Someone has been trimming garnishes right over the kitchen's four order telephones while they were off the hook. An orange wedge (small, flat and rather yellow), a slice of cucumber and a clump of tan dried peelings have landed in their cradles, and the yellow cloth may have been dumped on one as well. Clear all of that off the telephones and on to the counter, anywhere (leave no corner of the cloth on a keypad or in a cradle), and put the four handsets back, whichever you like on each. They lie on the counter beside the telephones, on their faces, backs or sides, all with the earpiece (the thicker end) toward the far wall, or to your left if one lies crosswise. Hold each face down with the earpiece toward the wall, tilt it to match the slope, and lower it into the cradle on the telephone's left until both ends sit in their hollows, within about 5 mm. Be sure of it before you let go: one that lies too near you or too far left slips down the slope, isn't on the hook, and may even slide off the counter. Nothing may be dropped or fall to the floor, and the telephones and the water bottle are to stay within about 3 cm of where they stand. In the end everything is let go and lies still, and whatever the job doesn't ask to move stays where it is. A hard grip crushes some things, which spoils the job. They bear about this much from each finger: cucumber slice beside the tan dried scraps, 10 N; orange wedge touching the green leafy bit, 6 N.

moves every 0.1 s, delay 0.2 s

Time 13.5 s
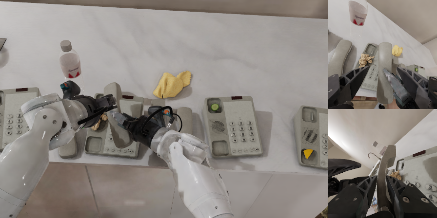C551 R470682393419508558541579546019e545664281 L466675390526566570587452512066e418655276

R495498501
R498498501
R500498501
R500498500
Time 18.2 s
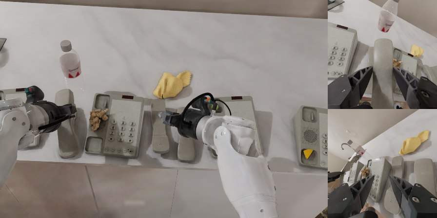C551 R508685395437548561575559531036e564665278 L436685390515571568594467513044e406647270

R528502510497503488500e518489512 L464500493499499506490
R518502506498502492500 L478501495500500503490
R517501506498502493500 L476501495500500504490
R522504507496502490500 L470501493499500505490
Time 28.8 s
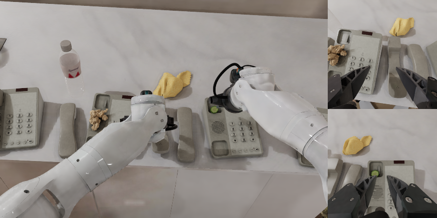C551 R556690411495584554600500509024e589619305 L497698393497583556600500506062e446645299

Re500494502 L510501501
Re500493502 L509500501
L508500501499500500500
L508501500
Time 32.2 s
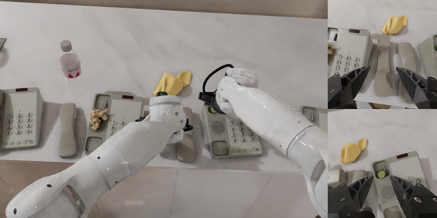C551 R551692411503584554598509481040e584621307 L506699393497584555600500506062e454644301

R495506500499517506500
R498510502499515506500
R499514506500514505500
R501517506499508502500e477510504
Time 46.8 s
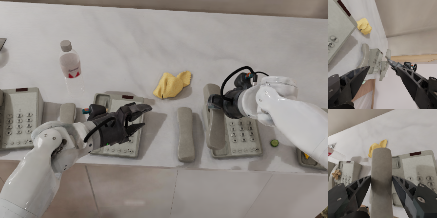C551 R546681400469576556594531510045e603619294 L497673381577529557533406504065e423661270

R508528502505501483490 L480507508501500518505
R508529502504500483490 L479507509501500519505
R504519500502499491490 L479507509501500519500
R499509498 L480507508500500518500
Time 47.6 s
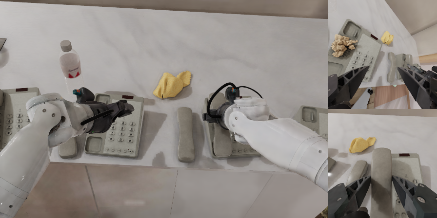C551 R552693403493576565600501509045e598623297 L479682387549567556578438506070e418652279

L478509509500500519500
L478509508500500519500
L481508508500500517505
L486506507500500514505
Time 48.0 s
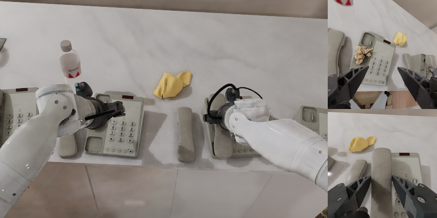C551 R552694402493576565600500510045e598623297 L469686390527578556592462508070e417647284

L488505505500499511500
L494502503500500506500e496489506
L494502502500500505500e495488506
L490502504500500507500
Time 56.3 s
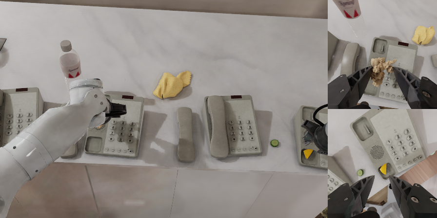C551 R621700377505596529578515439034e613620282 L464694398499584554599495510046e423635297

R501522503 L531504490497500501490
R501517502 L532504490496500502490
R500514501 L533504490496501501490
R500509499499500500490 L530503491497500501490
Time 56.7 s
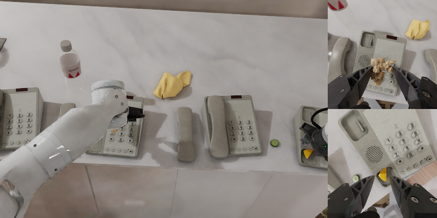C551 R622707380504596529576516437034e609623286 L477696394498587550599497510046e430637300

R500505499499500500490 L531504490497500501490
R500503499500500500495 L532503490497500501490
R499502499 L529510491497500501490
R500502498 L528516492496500501490
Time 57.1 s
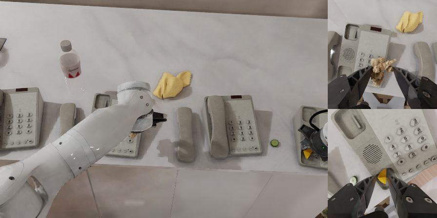C551 R623710381504596529575516436025e608624287 L490697390497589545600498510046e440637303

R501501498 L523517492497500501490
R501501499499500499494 L516524495
R500501499499500500494 L510533496498500501490
L505526495
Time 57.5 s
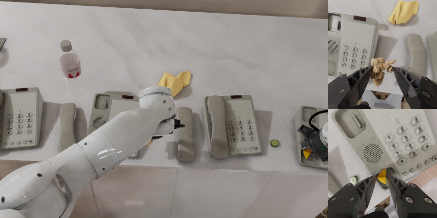C551 R622710380504596529575516436024e608624287 L501702388497591542600499509046e450638304

L501516497
L499515500
R497488497 L500511499500500500514e505507496
R495476494 L500504498500500500514e503505497
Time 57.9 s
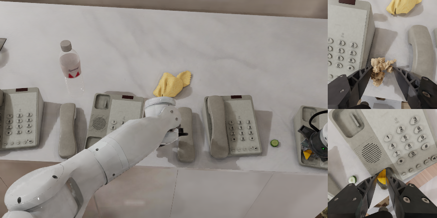C551 R623710380504596528575516436020e608624287 L504711387496591541600500509046e454640303

R489472494 L501501498499499500511
R480475494
R485486497 L501486497
R497495499 L501471494
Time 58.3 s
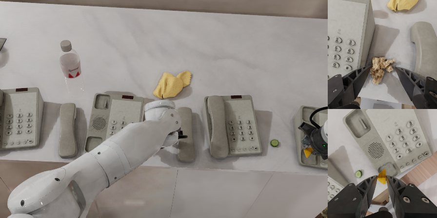C551 R618703377504596528575515436020e612621283 L503713387496591541600500510059e455641302

R503499499 L502473496
L500473497
L496469495
L497464496
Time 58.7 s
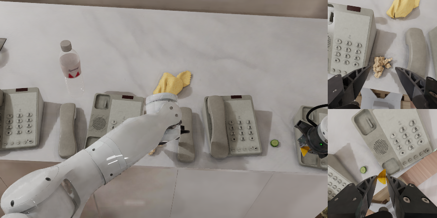C551 R616701377503596528576516437020e613620281 L503704385495591540599501510059e452640303

L485478501502500499500
L471491506
L462499506502499501500
L479499503
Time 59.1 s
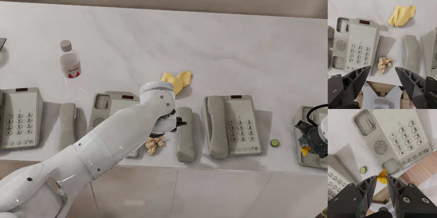C551 R616700377504596528576516436020e613620281 L498694384496591541599500510059e446639303

L480501503501499500500
L472501506e477493498
L462502508502498501500e472492497
L477500505
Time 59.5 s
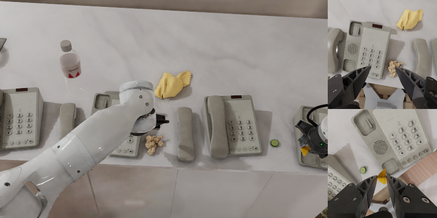C551 R616700377504596528576516436020e613620281 L487694386495590543599500512059e437639301

L479501504
L472501506502500500500
L461502508502498501500
L477502503
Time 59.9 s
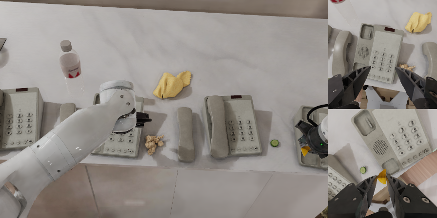C551 R616700377504596528576516436020e613620281 L476694388494589545599500513059e429637299

L478501504501499500505
L472501506502499500505
L462502507
L477502504501500500500
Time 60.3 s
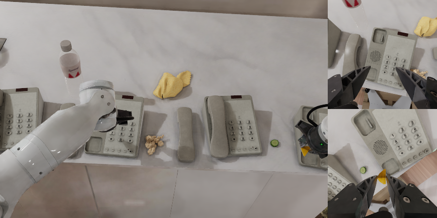C551 R616700377504596528576516436020e613620281 L464694390493588547599500514062e422636296

L476502504502499501500
L471503505
L465503506501498501500
L475502505
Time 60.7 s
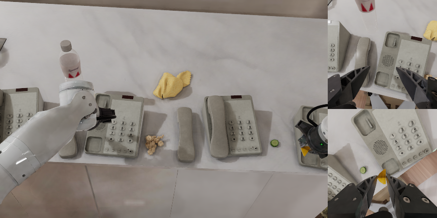C551 R616700377504596528576516436020e613620281 L453695392493587550599500515063e416635293

L480501504501499500500
L482501503
L480502503
L485502503501499500500
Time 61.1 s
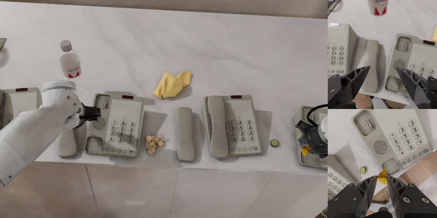C551 R616700377504596528576516436020e613620281 L443695393492586551599500516063e413634291

L487501502
L490501501
L492501501
L491501501
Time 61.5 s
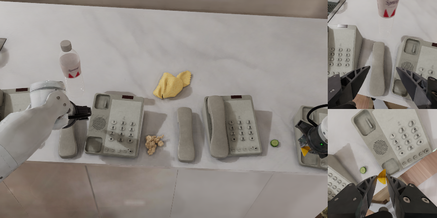C551 R616700377504596528576516436020e613620281 L437695394491585552599500517063e410633289

L491501502
L491500502501499501500
L494500501
L498501500e498495502
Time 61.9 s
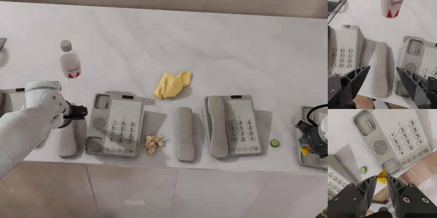C551 R616700377504596528576516436020e613620281 L434695395491585552598500517063e409633289

Le499495502
hold
hold
hold
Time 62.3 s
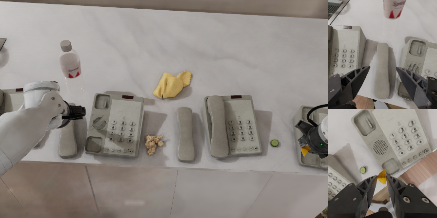C551 R616700377504596528576516436020e613621282 L433696395490585553598500518063e409632289

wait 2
R487508502495500498500 L499513502
R475516505489501497500 L499524504
R469515509490500499500 L499525501
R474519508492500499500 L498526503
R478525506492500498500 L498530506
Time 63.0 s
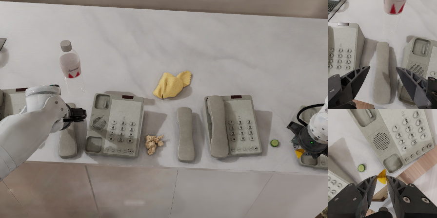C551 R611704377507598519575507434020e608623287 L433701396490584553598500518063e411633290

R484524504495499499500 L498528505
R492518503 L497521505
R500510499499500500514 L498510504499500500460
R499505498499500500514 L499503501499500500460
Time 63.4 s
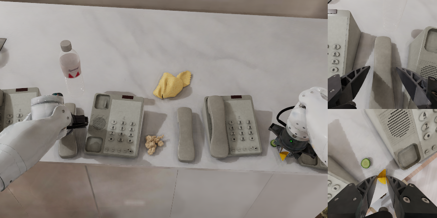C551 R604713379509599511575500434020e598626296 L432711398491584553598500518063e415635292

R499501500500500500508 L500499501500500500460
L501499501500500500460
L501499501500500500460
L500499501500500500460
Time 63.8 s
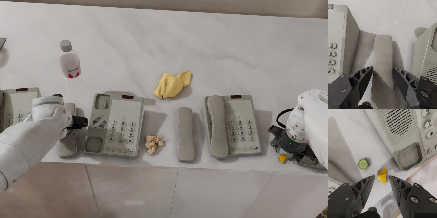C551 R604714379509599511575500434034e598627296 L432713399490585552598500518044e416636293

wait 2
R498485499
R498470499
R500473502
R499467502 L501485495
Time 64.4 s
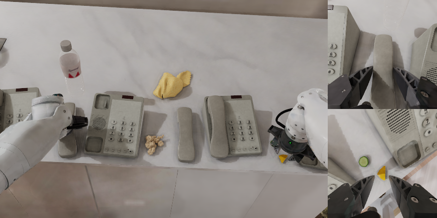C551 R603711377510599509575499434034e599626295 L432713399490585552598500518044e416636293

R497455500 L502469491501501500490
R485462507504496499500 L505469483503502500490
R473480511506492499505 L508478474503502500490
R468490509505491499500 L509485469502503499490
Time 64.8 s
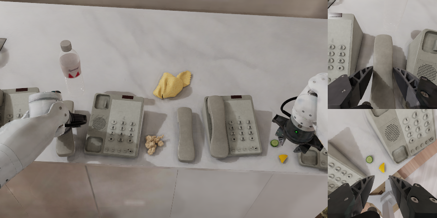C551 R601696378510599511576500435034e603622293 L432704395490584553598501517044e411634289

R469495509505491498507 L514486475504505499490e482504478
R467499509505490497505 L519487479506506500490e487506481
R463501508505490498500 L523489479506506499490
R462501509505490498505 L524494497507506500490
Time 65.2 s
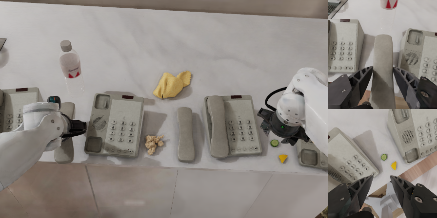C551 R589693381510598519583502444042e604621293 L437699386493582557599500513044e404634281

R464501509505490498505 L526498515509507500490
R463501509505490498500 L529501520508508500490
R464501508505491498505 L525501522508507500490
R463501508505491498505 L526501525508507500490
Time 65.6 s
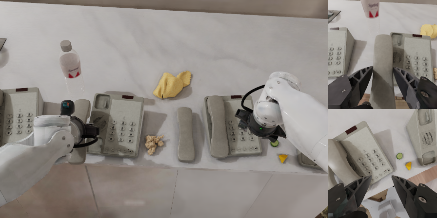C551 R575694384510595528590503457047e601623295 L447696387499575567600499502044e404636280

R463501509504490498500 L524502525508507500490
R477501505502494499500 L514501515505504500490
R477500505503494499505 L502501504
R471499509505492498505
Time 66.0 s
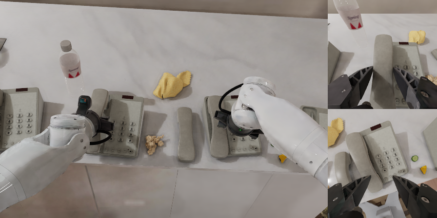C551 R561694387508593535595503469052e597625297 L457697397506567574600500492044e409638285

R461500509505490498500
R462500509505490498505
R463499510505491498505
R466499509505492498500e484509507
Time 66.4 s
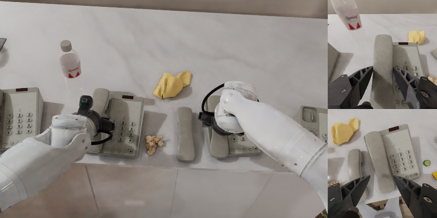C551 R549695390506590542598502480058e593626300 L458697397506566574600500492044e410638285

R478499506503494499500e489508503
R482501503502495500505
R484500505503496499505
R483500504502496500500
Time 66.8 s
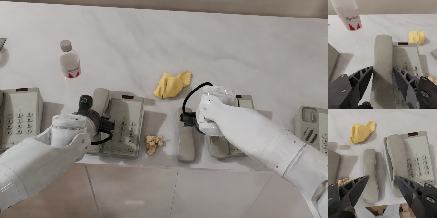C551 R537694392504587548600501491062e587628302 L458697397506566575600500492044e410638285

R486500503501497500500
R491499503501498499500
R491499504502497499500
R492499504502498499500
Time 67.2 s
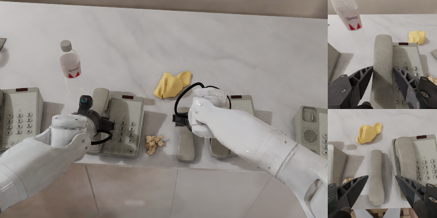C551 R531695393501586551600501495066e585629303 L457697397506566575600500492044e410638285

R493499502501498499500
R493498503
R494499503501498499500
R496499502
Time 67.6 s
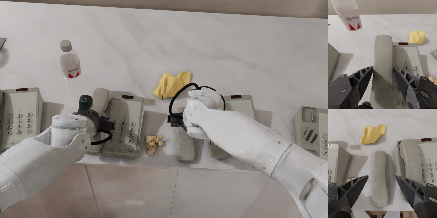C551 R528695394501585552600500499066e583629304 L457697397506566575600500492044e410638285

hold
R500498501
R500498501
R500499501
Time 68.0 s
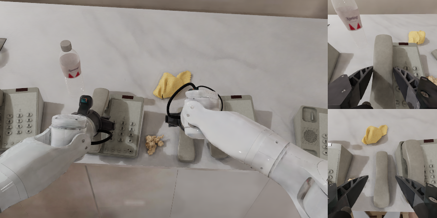C551 R527695394500585553600500500066e582629305 L457697397506566575600500492044e410638285

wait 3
R501515503 L500506502
R501530505 L500512504499499500490
R501525501 L500511501
R500523501 L501508500
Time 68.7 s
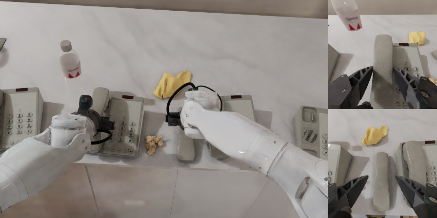C551 R527697396500584554600500500066e581630305 L457698398506566575600500492044e410639285

R499527506 L500509501
R500528505499501500496 L500510500
R500522505 L500509499
R500511503500501501460 L501506499
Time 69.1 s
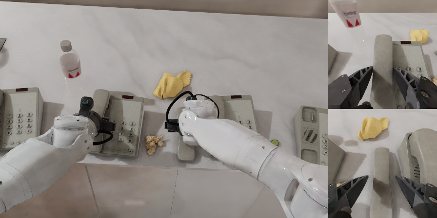C551 R527707398500585553600500500065e577633305 L457701399506566575600500493044e412639286

R500505500500500500460 L501503499
R500502499500500500460 L501502499
R500501499500500500460 L500502499
R500501499500500500460 L500502499
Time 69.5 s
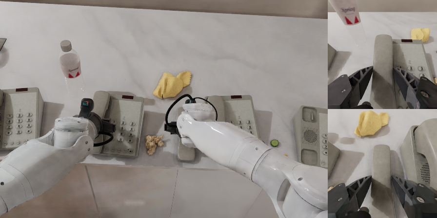C551 R527711400500585553600500500044e574634305 L457702399505567574600500493044e412640286

R500501499500500500460 L501502499
L500502499499500501520
L500501499499500501520
L500500500500500500516
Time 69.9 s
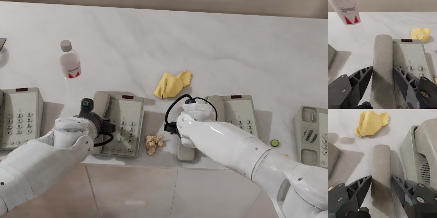C551 R527711400500585553600500500044e574634305 L457702399505567574600500493045e412640286

hold
hold
hold
hold
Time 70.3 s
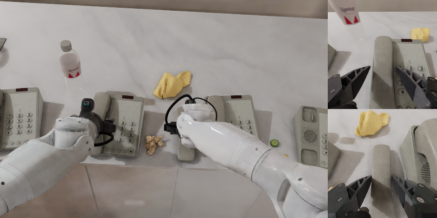C551 R527711399500584554600500500044e574634305 L457702399505567574600500492062e412640286

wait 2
R500483500 L499486493
R500466500 L498471486
R499446505e512490500 L499456479
R499437506e511489501 L499451472
R504446504502501502490 L501469483
R511456504503501502490 L503489496e498503495
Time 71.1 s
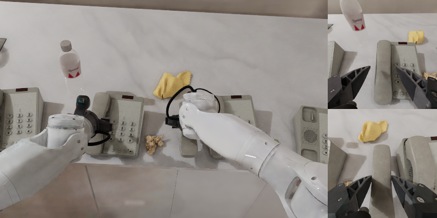C551 R527699398502585552600498500044e578631305 L456691391504568573600501493062e406637283

R517461503503501501490 Le502505498
R510474503
R518487503503501500490
R529495499503501500490
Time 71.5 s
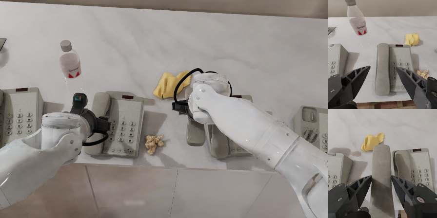C551 R532684398501585553600500499044e585628304 L456686389505567574600501493062e404636280

R539497498504503500490
R526496499503502500490
R524499499502501500490
R529500499503501500490e516505485
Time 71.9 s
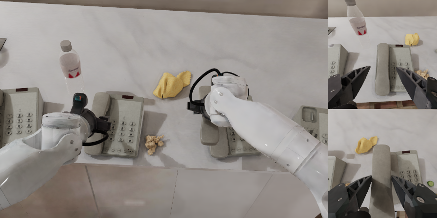C551 R542683397502583556600499497044e592627300 L457686389505567574600501492062e404636280

R539502498504503499490e519505481
R525502498503502501490
R525501498502502500490
R530500499503502500490
